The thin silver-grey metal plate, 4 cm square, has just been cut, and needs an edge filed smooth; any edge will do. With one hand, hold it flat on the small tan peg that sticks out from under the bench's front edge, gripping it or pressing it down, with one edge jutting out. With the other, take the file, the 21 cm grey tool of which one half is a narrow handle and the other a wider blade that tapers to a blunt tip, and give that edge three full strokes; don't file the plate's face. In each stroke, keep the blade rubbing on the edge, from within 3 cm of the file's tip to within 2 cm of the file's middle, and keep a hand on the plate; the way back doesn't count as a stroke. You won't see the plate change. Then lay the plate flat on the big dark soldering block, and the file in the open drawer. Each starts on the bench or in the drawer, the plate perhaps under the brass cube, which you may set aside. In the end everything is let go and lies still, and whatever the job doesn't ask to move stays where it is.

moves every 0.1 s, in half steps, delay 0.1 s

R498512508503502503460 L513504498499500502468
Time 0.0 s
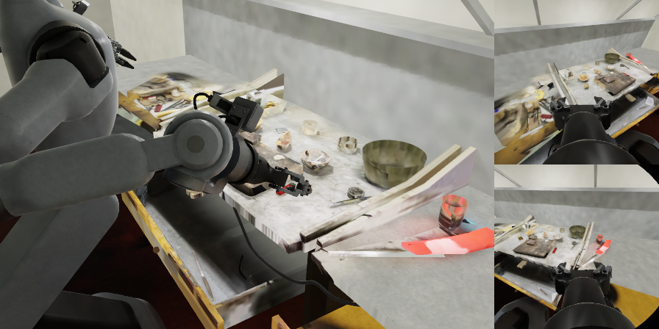C529 R523613433553557563578497437090e397585367 L410612624579560512513503401090e287581552

R496524513507506504460 L526508497499500504468
R488546528514510508460e480484502 L551516490499502504477e503462547
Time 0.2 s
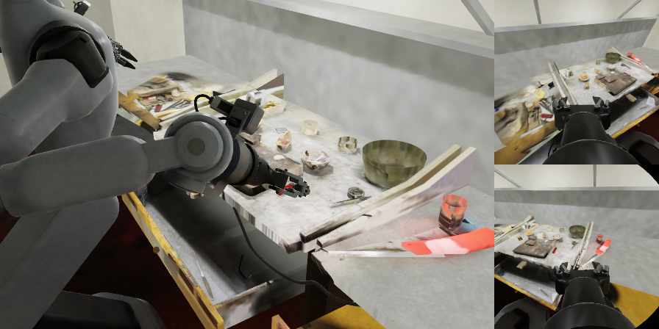C529 R523616434553557563577499436060e396585367 L412613624578561512513503401064e287580554

R484564539519514514464e479476502 L566522488498500506494e506452562
R473592548522520523476 L584536479497502511500
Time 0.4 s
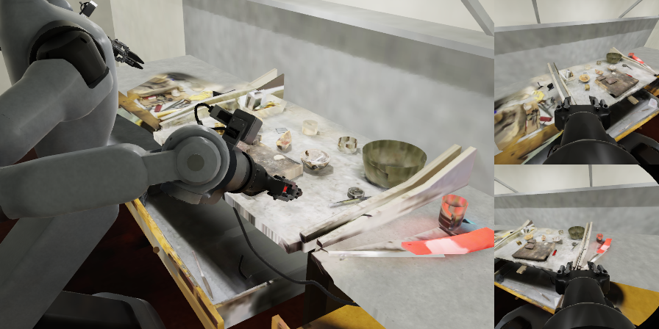C529 R522622437554555564573507432037e394584368 L419615624577562513514503401059e288577561

R470602558528526525488 L601538478498502514500
R467606567529530528500e482516511 L613538478498502514500e557466632
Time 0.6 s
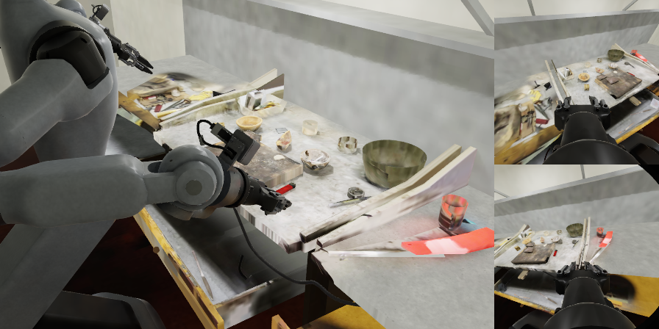C529 R520632442556554563564520426025e391586369 L428619623574566513515503401059e292575572

R467604569526530531500e494506505 L616538476498502512500e573440639
R457610568521530534500 L609546476498504514500
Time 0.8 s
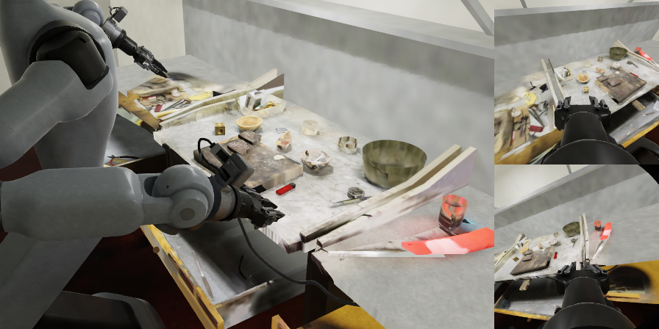C529 R517643448558554561551534421025e390589371 L441622622571569513515503401059e300571586

R460604570523534534500 L607546478495502515500
R460598571523536536500e509542513 L609542485495500515500
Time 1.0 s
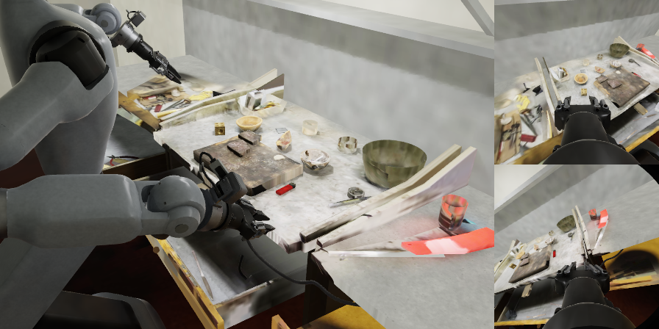C529 R513655454559557557536545418025e389592373 L452627619567573512515502401059e311566599

R460598571518536537500e520538508 L609542485498502514500
R451600573513534541500 L610542489500500515500
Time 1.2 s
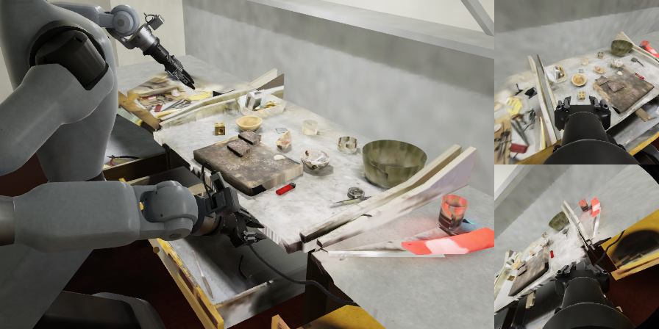C529 R510666459559562552517554417025e390598375 L464631617564576511514502401059e325562610

R450594575510536543500 L610542489500500515500
R450586577508538542500 L610542487498500514500
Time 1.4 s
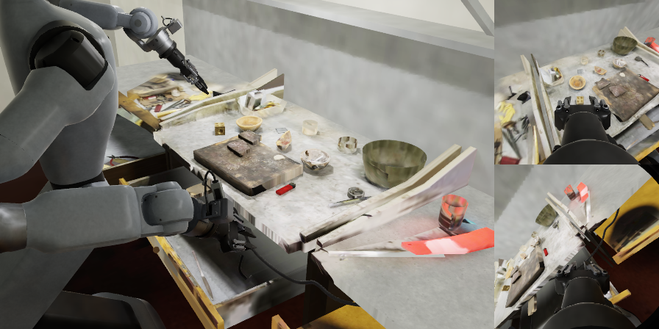C529 R505677465555570545496557418025e390606380 L476635616560579510514502401059e340559618

R445582578506540543500e506600577 L609542491498498514500
R443576579501538544500e513600588 L610542495498498514500
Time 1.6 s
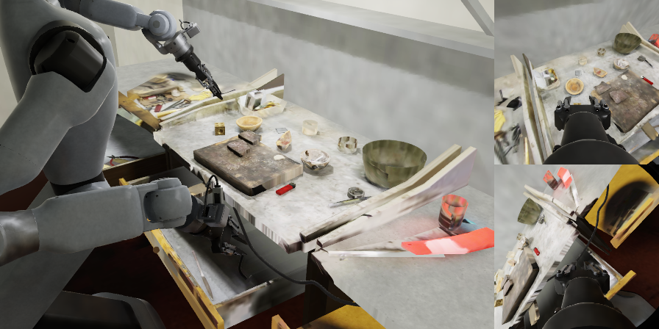C529 R499686472550578537473555421025e390617387 L487639614555583509515502401059e356556622

R439574578497536545500 L611542500498498512500
R437570577495538544500 L611546512500498515500e657468491
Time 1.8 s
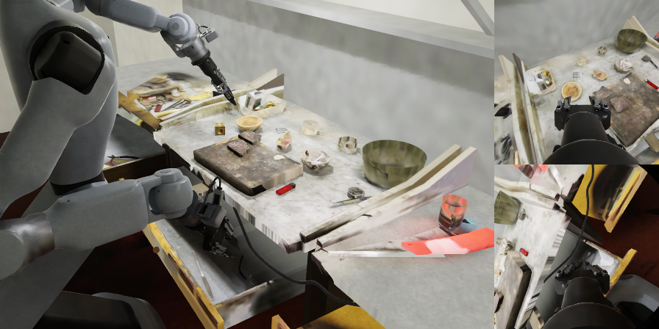C529 R493695478541587529454547425025e391627398 L498643613552585509515501401059e372554624

R435568579493540544500 L607550518499498516500e660464475
R434564580488540540500e550568597 L602548535501496517500
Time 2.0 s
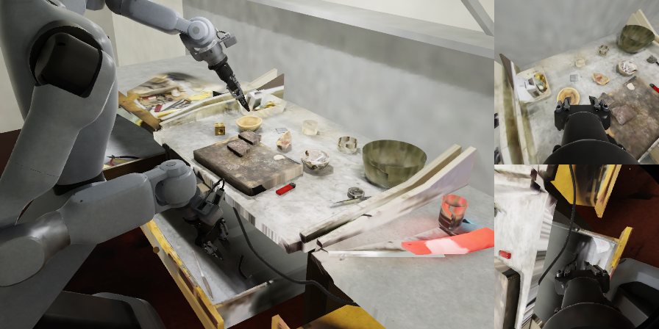C529 R486702484530593520435535432025e394635410 L510649613546588507514501401059e388552622

R434562580487540538500e561556589 L596552541499496516500
R440554574486536527500 L582552541498496514500
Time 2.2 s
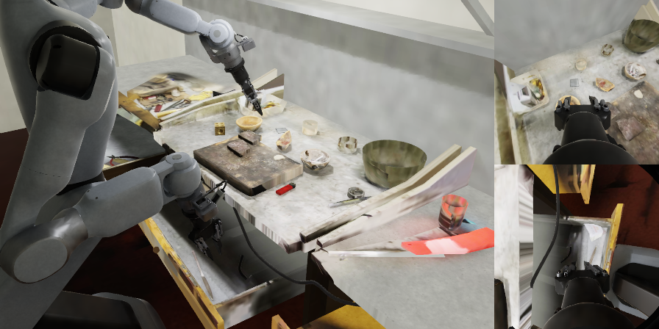C529 R479709491519598511421522442025e397641420 L520654615541591507514501401059e403551617

R443548571484534520500 L568546545500496513500e628478430
R451538558485528514500e529522563 L553534545503496511500e612476427
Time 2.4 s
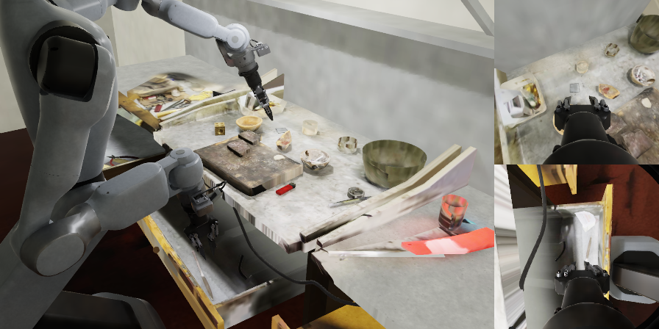C529 R473714498513599502413512453025e400645429 L527660617536593504515499401059e416550611

R462530549489524509500e527514543 L547522545506496508500
R477520529491514503500 L530516534505498506500
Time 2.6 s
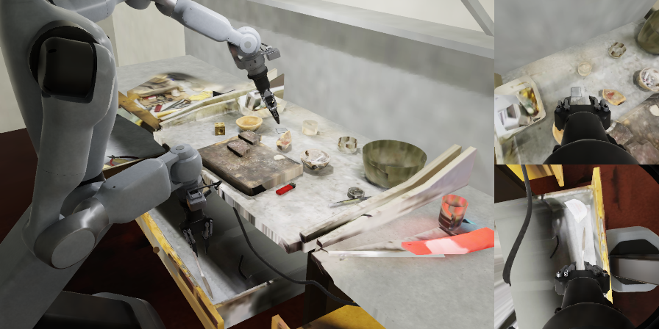C529 R470717502510599497408508461025e402646435 L532662621534594506516501401059e425549604

R478514525495508503500 L518514522503498505500e548500458
R493506510495504503500 L506506514e529496473
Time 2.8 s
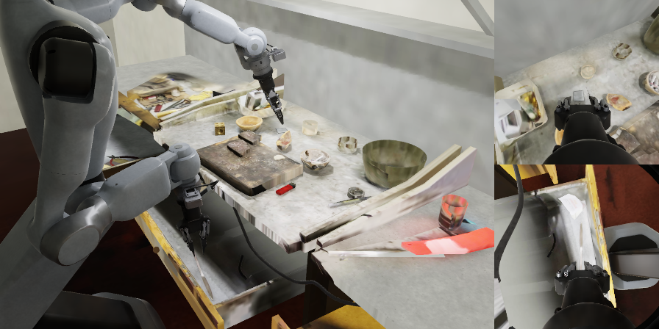C529 R467718505509599496407507464025e403647437 L534664622532595506517500401059e430549600

R497500503 L503500511
L502498507
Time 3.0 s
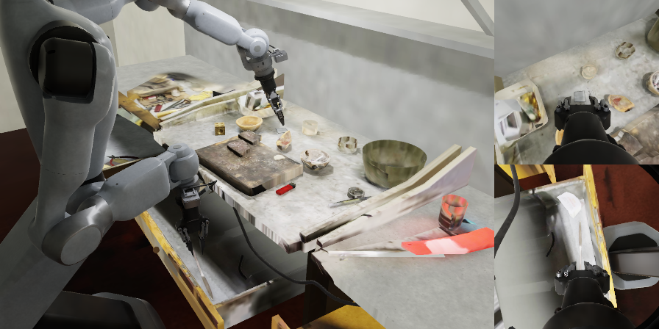C529 R467719505509599495407507464025e403647437 L534664623531595507517502401059e431549599

hold
hold
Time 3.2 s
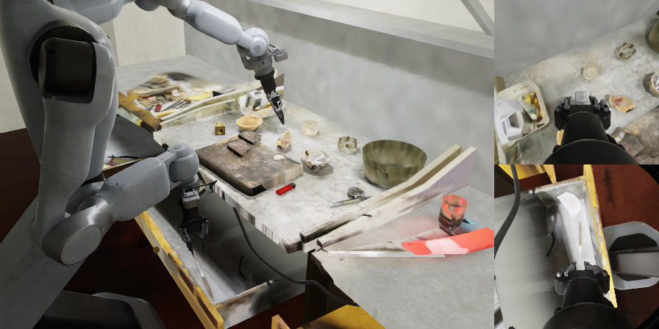C529 R467719505509599495407507464025e403647437 L534663623531595507517502401059e432549599

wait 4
R500512500500500500500 L501510498500494500500
R500524500 L503522497500490500500
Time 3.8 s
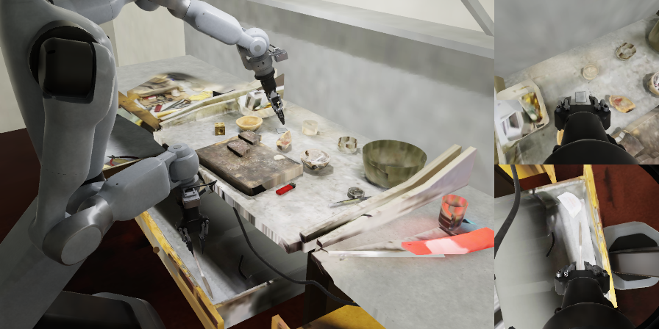C529 R467719505510599495407507464025e403647437 L534664624531595508519502402059e432550598

R499536498e523502480 L504534493498490499500
R499542496e528504475 L506538495498490499500
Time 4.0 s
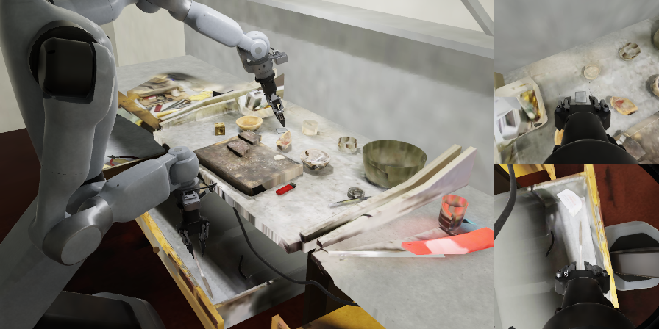C529 R466723506509600496407507465025e405647436 L535668623531595509522502403059e433552598

R505532491 L502530499500494500500e517514484
R499522496 L502520499e515506486
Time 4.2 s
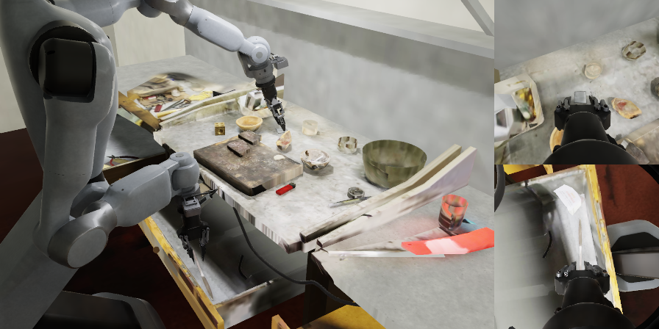C529 R467726505509599495407507464025e406647435 L535671622531595509525501403059e434554597

R501514498 L498512506
R501510498e519502487 L500508506
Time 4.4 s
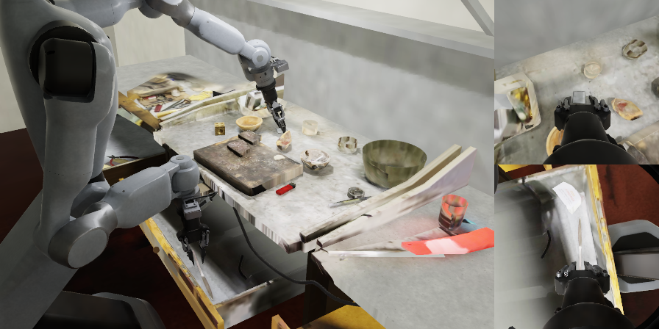C529 R467728505509599495407507464025e407647434 L535672623531595509525501403059e435554596

R501506498e519502487 L498506501
R499506496 L496506499
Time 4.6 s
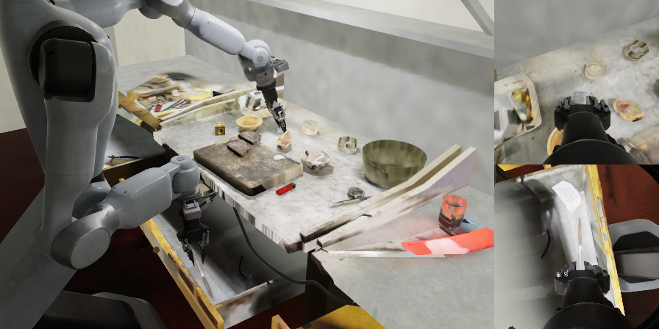C529 R467728506509599496407507464025e408647433 L536672623531594510525501403059e435555596

R499506496 L496506499
R500506494 L494506498
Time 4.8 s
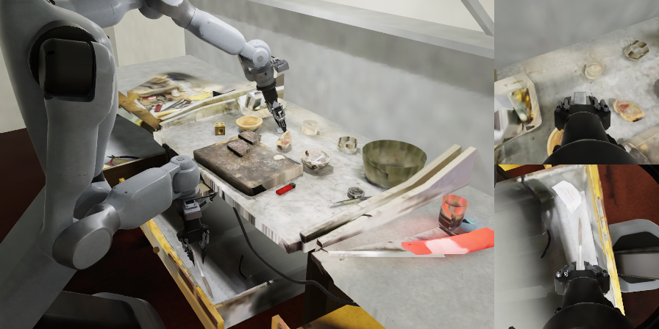C529 R467728506509599496407507464025e409647433 L536672623532594510525502403059e435555596

R500506494 L494506498
R500506494 L494506498
R500506494 L494506498
R500506494 L494506498
R500506494498500499475 L494506498499500502464
R500506494498500499475 L494506498499500502464
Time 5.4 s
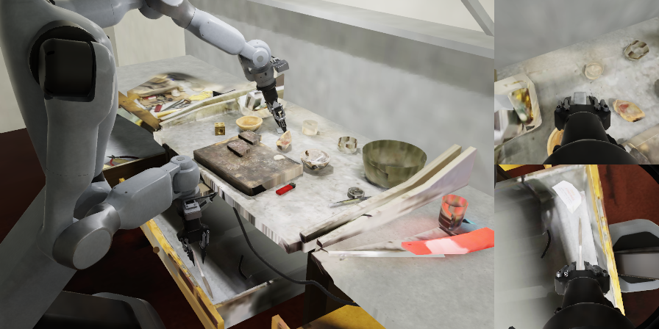C529 R467728506509599496407507464015e409647433 L536672624531594510525502403049e435555596

R499506496500500500486 L495506494499500502473
R499502496500500500494 L496504493498500501484
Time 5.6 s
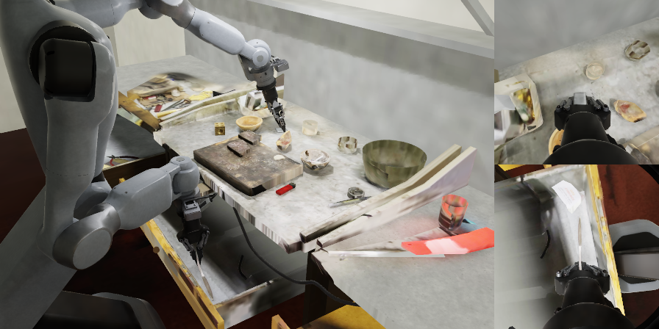C529 R467728506510599496407508464008e409647433 L536672624531594510525502403039e435555596

R499502496499500502494 L495504494498500501484
R497502495499500502494 L495504494498500501484
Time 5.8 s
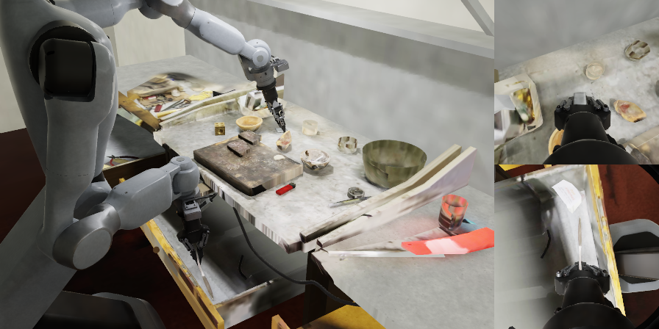C529 R467728506510599496407507464008e409647433 L536672624531594510525502403039e435555596

R497504495 L495504494
R499502496 L495504494
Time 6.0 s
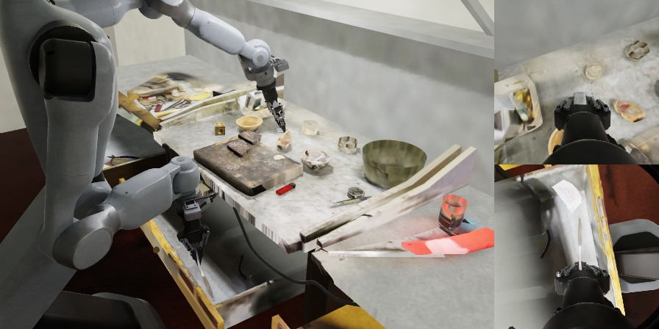C529 R467728506509599496407507464008e409647433 L536672624531594510525502403039e435554596

R499502496 L495504496
R499502496 L495504496
R498494499504494499494 L495494496
R498486501509490497494 L495484494499502502490
R496468507521482494493 L495464494500506500490
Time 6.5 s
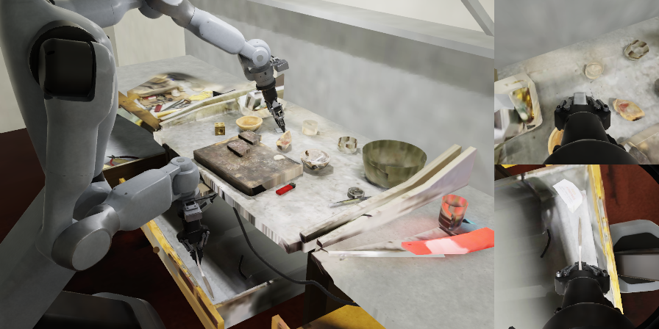C529 R467728505510599499408509461008e408647430 L534672622530595509524501403039e435553596

R498452514528476492493e501478419 L496446499501508498490
R498432508534470485493e502464390 L485434487502516499490
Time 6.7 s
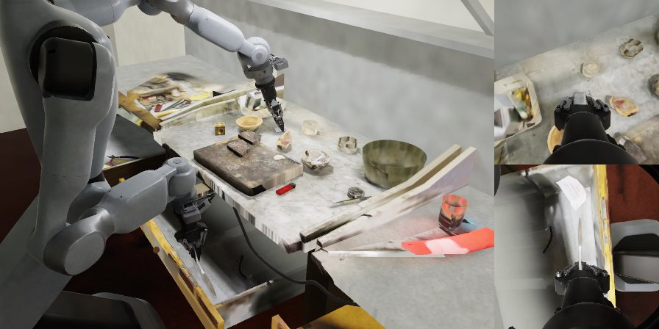C529 R466724507512599510412515455008e408644422 L534667621531595507521501402039e433549597

R497418511540462479493 L472434469502526499490e472414502
R489412495538460472493 L457444443501536498490e468410501
